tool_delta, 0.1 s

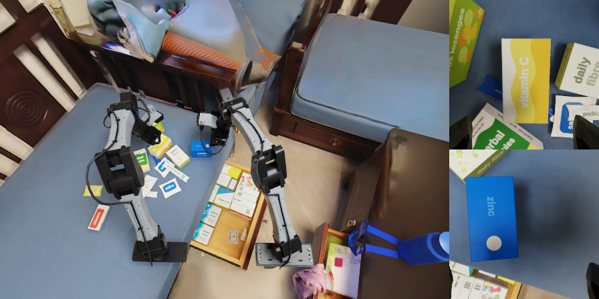R -72 842 566, -50 86 11, 2 -11 99, 98. L -332 847 556, 13 97 21, 85 0 -53, 75. Camera 979, -2 86 50, 100 2 0

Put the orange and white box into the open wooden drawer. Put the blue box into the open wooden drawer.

R505493509506501497500 L501497503498501501499
